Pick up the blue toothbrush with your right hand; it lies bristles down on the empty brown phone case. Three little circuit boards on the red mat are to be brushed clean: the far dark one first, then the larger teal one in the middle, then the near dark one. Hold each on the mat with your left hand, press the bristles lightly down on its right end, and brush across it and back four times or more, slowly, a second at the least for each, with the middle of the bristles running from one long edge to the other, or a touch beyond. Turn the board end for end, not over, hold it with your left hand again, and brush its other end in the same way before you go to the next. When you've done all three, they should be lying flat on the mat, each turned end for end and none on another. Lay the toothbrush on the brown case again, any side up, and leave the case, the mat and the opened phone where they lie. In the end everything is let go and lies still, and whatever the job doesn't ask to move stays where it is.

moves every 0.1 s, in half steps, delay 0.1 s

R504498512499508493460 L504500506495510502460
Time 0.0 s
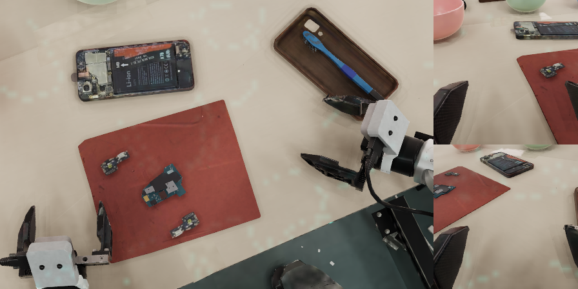C575 R535726319410524537540513591082e583709257 L457725293496524597600498504082e477715207

R507496526495514485460 L508500512489520506460
R511492548492526473469 L516504519478536511468
R516490562489536463488 L522508524471546512487
R519492575489542459500 L524510525466552514500
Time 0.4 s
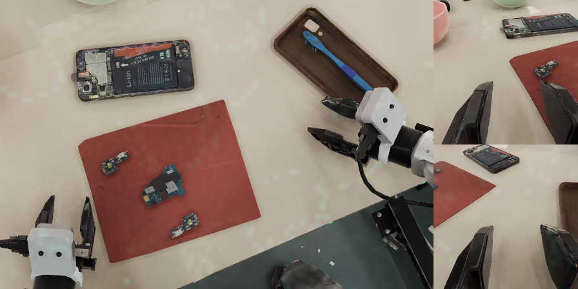C575 R536725328423540549557509582037e583707263 L460724297516536592598507480035e468711213

R523496581488542456500 L524514525464552514500
R522508574489530469500 L523514522464552514500
R524522562491518479500 L521516522464550514500
R524526547494510489500 L520516521463550515500
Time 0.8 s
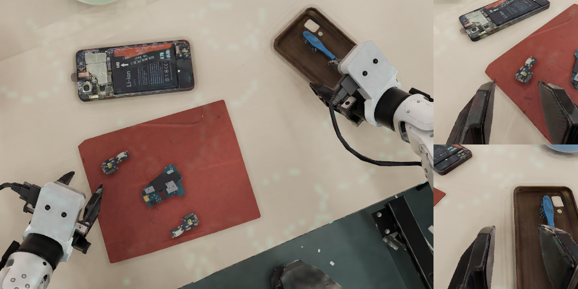C575 R539725339438554557569503572036e581705271 L465724302539552576586509450035e458705223

R518516535499504493500 L515518521463550515500
R509506521 L511520520463550517500
R505498513 L510520519464550520500
R501494507 L503524514470540516500
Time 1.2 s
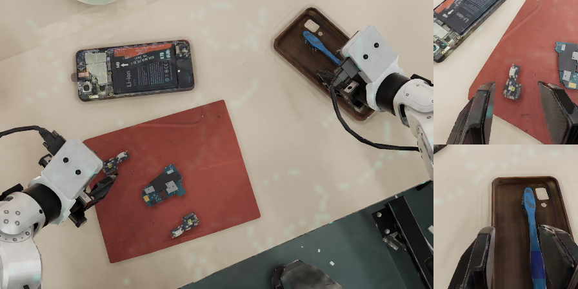C575 R541729343441556557571503571036e580704274 L469726307554570548563504423035e454697238

R500492506 L501528509476530512500
R501490507 L494526504486514507500
R501490507 L490516503496504505500
R500494504 L490502504
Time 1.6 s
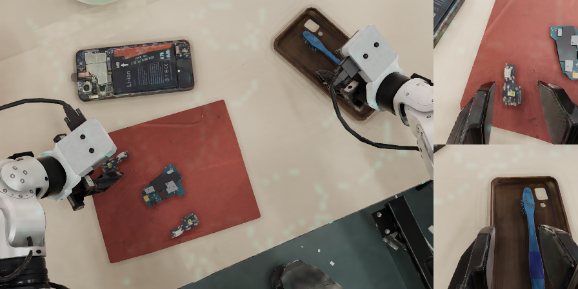C575 R541728343441556558571502571036e580703274 L470731307556577532552498415035e455694247

R501496503 L493494508
R501496503 L494492509
L494490509
L494488509
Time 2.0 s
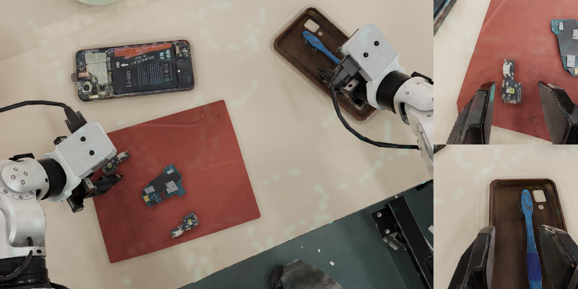C575 R541728344441556558570501571036e580703274 L470732307556577531552498414035e455694247

L494488509
L494490509
L496492505
L497494503
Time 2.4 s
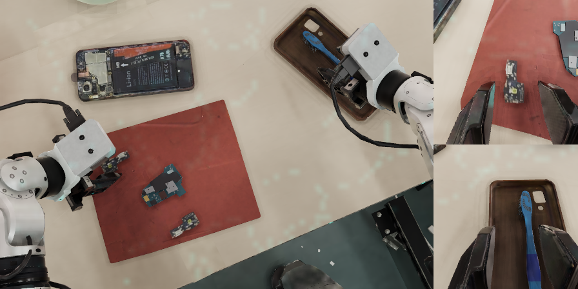C575 R541728344441556558570501571036e580703275 L469731307555577532552498415035e455694247

L499496502
hold
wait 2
R495502513500500500492 L497508497500502500500
R490506524499500502492 L494518493500504500500
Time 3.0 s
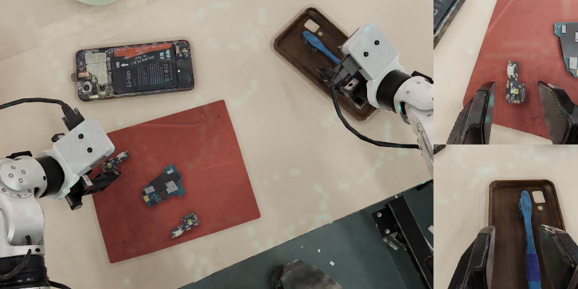C575 R541727345441556558571501571033e579703276 L469731307555577533552499415035e455694247

R483518541 L494524493
R479530547 L499526493
R483536530 L504520495
R494540509 L503512497
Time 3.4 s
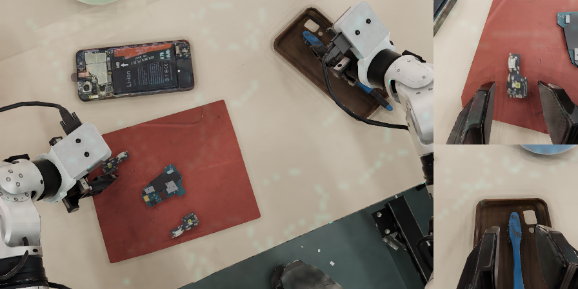C575 R538730353441555559571501570029e574702281 L468733307556576533551499414035e456694247

R497528497 L503508497
R495514496 L503508497
R493508495 L503508497
R491506494 L503508497
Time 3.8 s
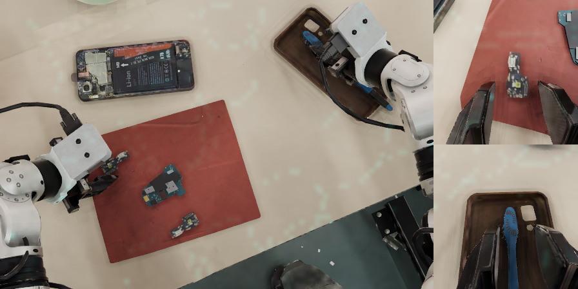C575 R538732353441555559571501570029e573702281 L468734307556576532551499414035e456694247

R491506494 L502506496
R491506494 L502504496
R495506496
R496504498
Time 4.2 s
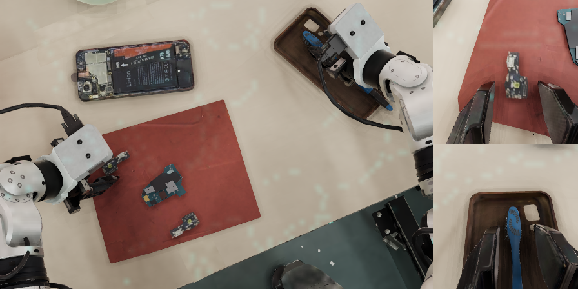C575 R538732352441556558571502571029e573702281 L468734307556576532551499414035e456694247

hold
hold
hold
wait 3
R500498500500500500471 L500502500500500500488
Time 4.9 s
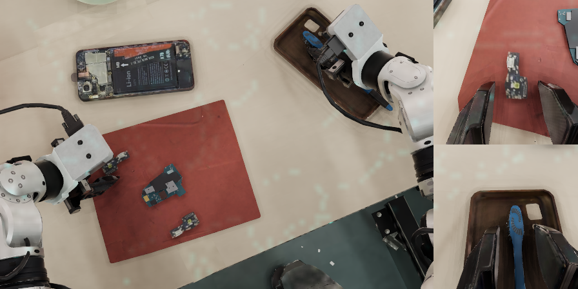C575 R537733352441556558571502571029e573702281 L468734307556576533551499414035e456695247

R500498500500500500471 L500502500500500500488
R500490500500500500486 L501502498498502499486
R500484500500500500489 L501502498498502499492
R499470502500502500489 L501502498498500499487
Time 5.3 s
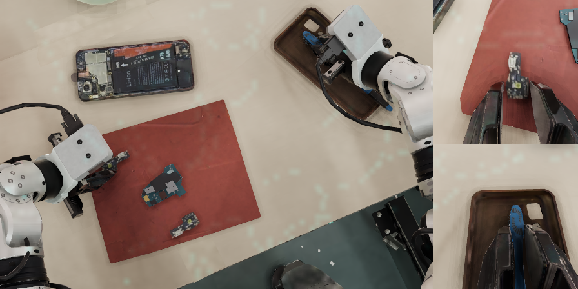C575 R537732352441557557570502571012e573702281 L468734307556576533551500414019e456695247

R501460503502502501489 L501502498498500499489
R482448491502498501490 L503502499498500499490
R463442479502492501490 L503502499498500499490
R433452458501486503490 L501502498498500499490
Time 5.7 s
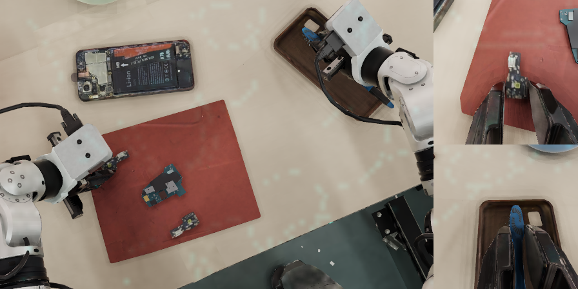C575 R533724349439557556568501573012e573702282 L468734307555576533551500414019e456694247

R415468444501482503490
R400482433501480503490
R399494429500478500490
R399496429500478500490
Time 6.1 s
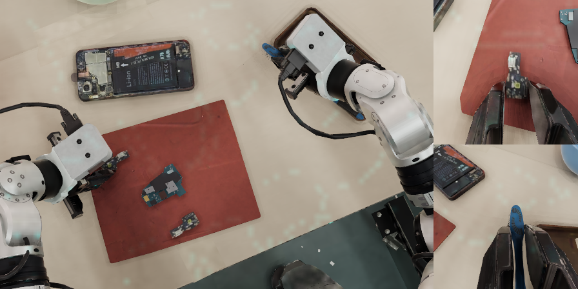C575 R516721338432556548559501581012e568704281 L468734307556576533551500414019e456694248

R399496431502478501490
R397498430500478500490
R399502431500478500490
R401506430501478498490
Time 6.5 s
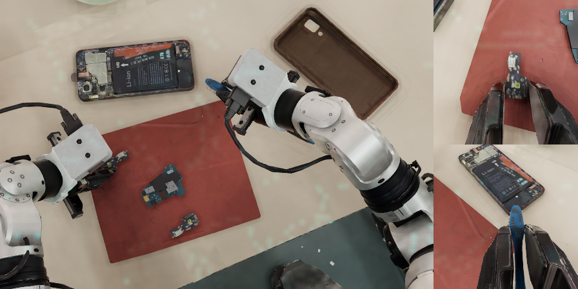C575 R499721327426554540549502587012e561707281 L468734307556576533551500414019e456694248

R403508430503478499490
R402512432503478499490 Le494492498
R402516432503478499490 Le494490500
R431528452501486498490 L502502496
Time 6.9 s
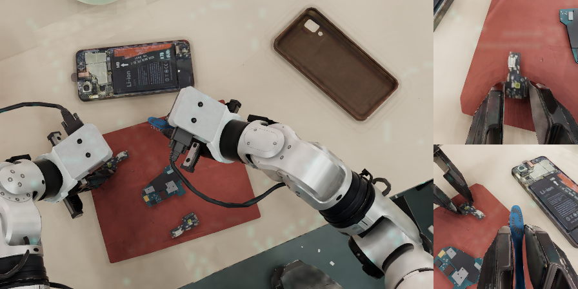C575 R481722315421554529536502593012e552708279 L468734307555577533551500414019e456694248

R457536472501492498490
R481532488
R490526492
R496514494
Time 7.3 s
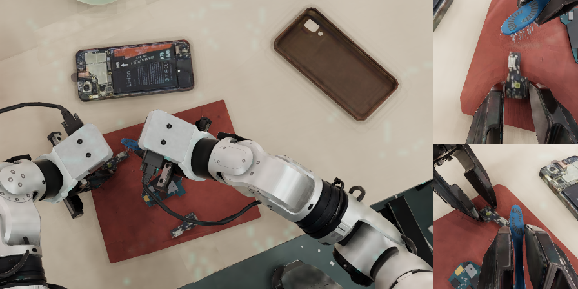C575 R477728312421555527534501594012e549709278 L468734307555577533551500414019e455693247

R496506494
R496502494
R496502494
R498502495
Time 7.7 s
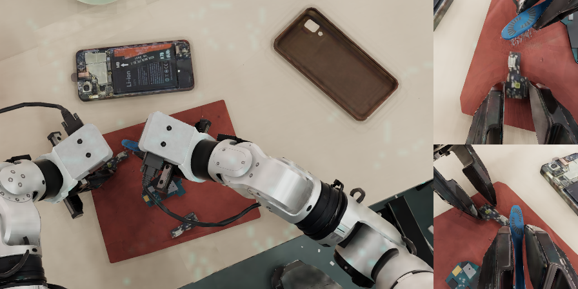C575 R477728312421554527533501594012e549710278 L468734307555577533551500414019e455693247

R497502497
hold
hold
hold
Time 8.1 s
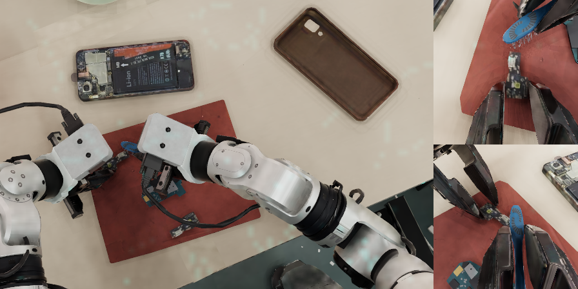C575 R476728312421555527533501594012e549710277 L468734307555577533551500414019e455693247

hold
R499502493
R495506485502498501490
R495508481
R493508480
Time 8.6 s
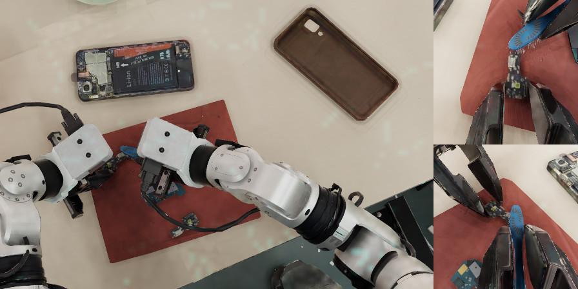C575 R476730310421555526532501595012e549710276 L468734307555577533551500414019e455693247

R495504485
R497508492
R499514497
R501520498
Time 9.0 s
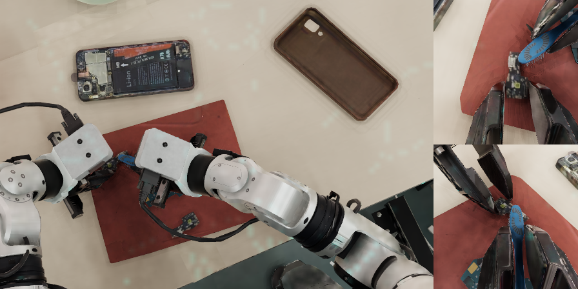C575 R475732308420554527532501595012e549711275 L468734307555577533551500414019e455693247

R501516498
R502510501
R506512502
R503510508
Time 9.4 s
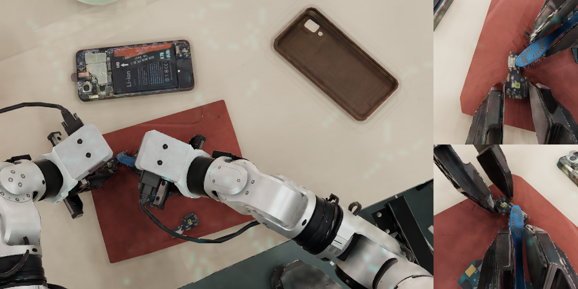C575 R475732308419552527532500595012e549712275 L468734307555577533551500414019e455693247

R499510513
R495510517
R495510522
R495510522
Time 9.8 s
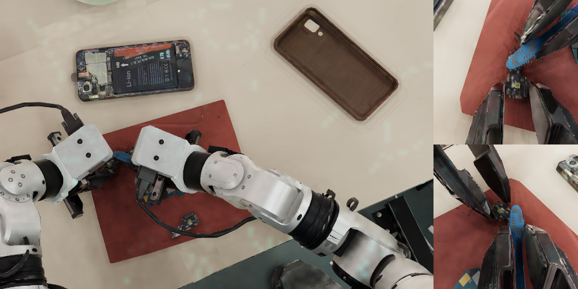C575 R473732311419552526531500595012e548710276 L468734307555577533551500414019e455693247

R499510519
R501510513
R503508510
R505508504
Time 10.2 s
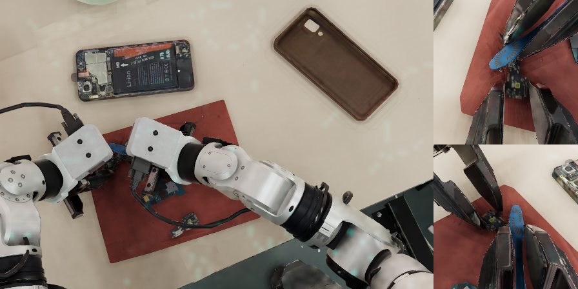C575 R472732312419552526531500595012e546709277 L468734307555577533551500414019e455693247

R506508500
R511508494
R514508486
R516508481
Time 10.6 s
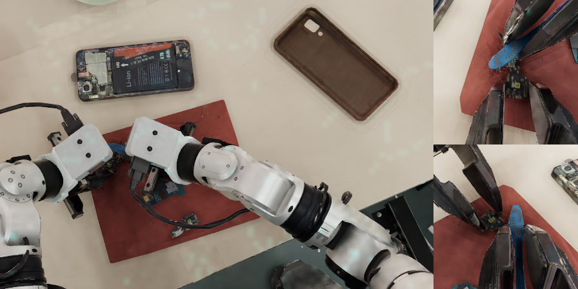C575 R472732311419552527532501595012e547710276 L468734307555577533551500414019e455693247

R516508481
R515506478
R513506484
R513508490
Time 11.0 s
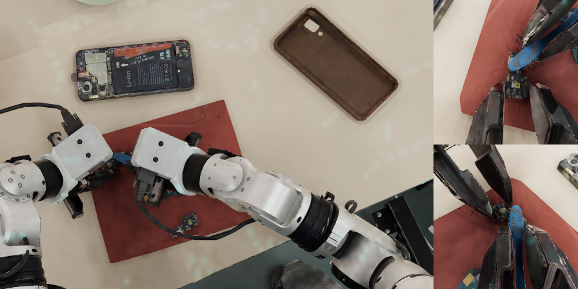C575 R474732308419553527532501595012e548712274 L468734307555577533551500414019e455693247

R513510495
R512508498
R508510501
R503510510
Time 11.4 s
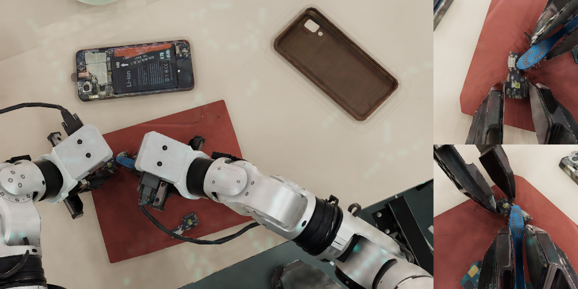C575 R475732308419552527532501595012e549712275 L468734307555577533551500414019e455693247

R498508516
R496508520
R497510523
R495510522
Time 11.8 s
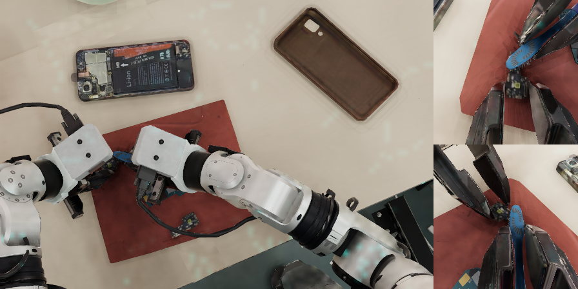C575 R473732310419552526531500595012e548711276 L468734307555577533551500414019e455693247

R497510518
R499510513
R501508509
R505508504
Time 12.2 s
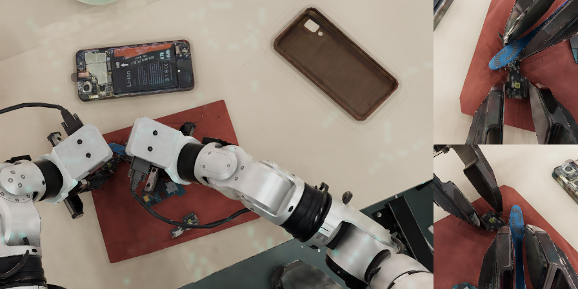C575 R471732312419552526531500595012e546709277 L468734307555577533551500414019e455693247

R506508500
R511508494
R516508487
R516508481
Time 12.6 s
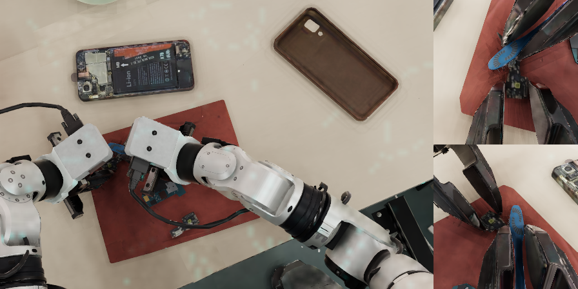C575 R472732311419552527532501595012e547710276 L468734307555577533551500414019e455693247

R517508479
R517506479
R515506485
R513508490
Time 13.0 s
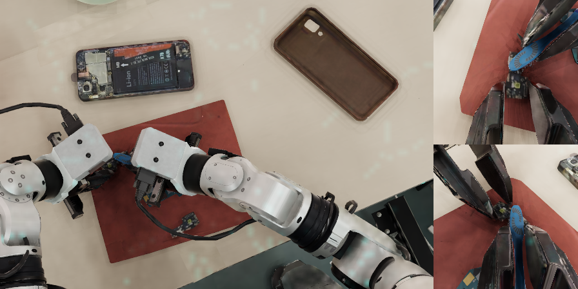C575 R474732308419553527532501595012e548711274 L468734307555577533551500414019e455693247

R511508494
R510510497
R508510501
R503510510
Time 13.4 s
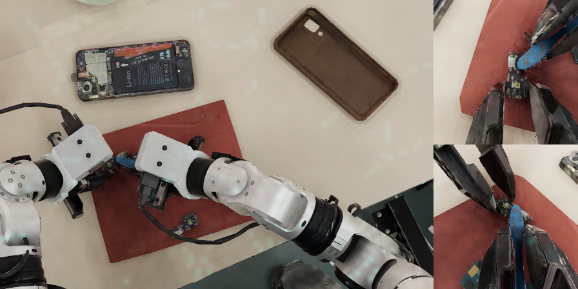C575 R475732308419552526531501595012e549712274 L468734307555577533551500414019e455693247

R498510516
R496508520
R495510522
R495510522
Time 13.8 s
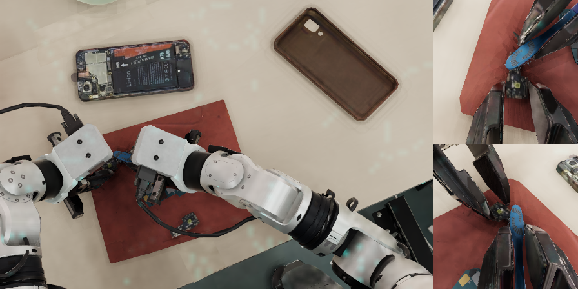C575 R473732310419552526531500595012e548711276 L468734307555577533551500414019e455693247

R498510516
R501508513
R503508510
R504508506
